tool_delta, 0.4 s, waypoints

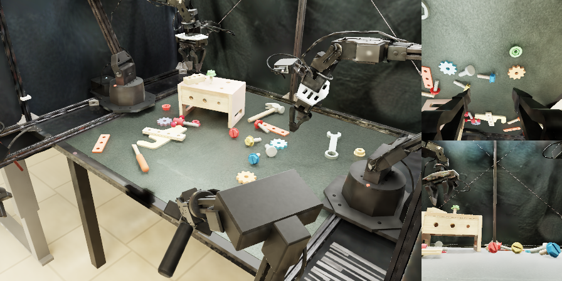R 218 438 854, -31 93 20, -49 3 -87, 57. L -61 421 1241, 16 99 -5, -55 13 83, 42. Camera 604, 0 50 87, 100 1 0

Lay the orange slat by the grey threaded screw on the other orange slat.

R500500500500500500501 L443409492507495545514
